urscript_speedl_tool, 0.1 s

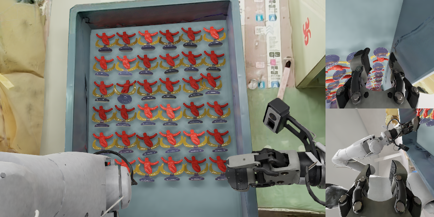R 53 649 39, -100 0 0, 0 94 -34, 46. L -237 836 20, -25 97 6, -97 -25 -7, 42. Camera 897, -10 97 23, 99 11 0

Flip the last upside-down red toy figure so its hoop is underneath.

speedl(in_tool([0.000, 0.000, 0.000, 0.00, 0.00, 0.00]), a=5) # right
rq_move(158) # right
speedl(in_tool([-0.101, -0.021, -0.106, 0.05, 0.13, 0.13]), a=5) # left
rq_move(169) # left
